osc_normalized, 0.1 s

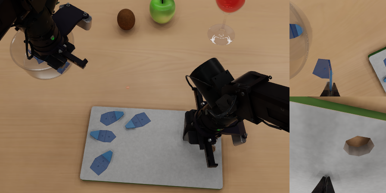R 277 -60 24, 1 37 -93, -99 -11 -5, 0. L 412 221 124, 12 -1 -99, -54 -84 -5, 1. Camera 3 2 722, 48 4 -88, 2 -100 -4

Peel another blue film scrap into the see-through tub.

[0.000, 0.000, 0.000, 0.000, 0.000, 0.000, 1.00, 0.072, 0.054, 0.003, -0.003, -0.010, 0.043, 1.00]
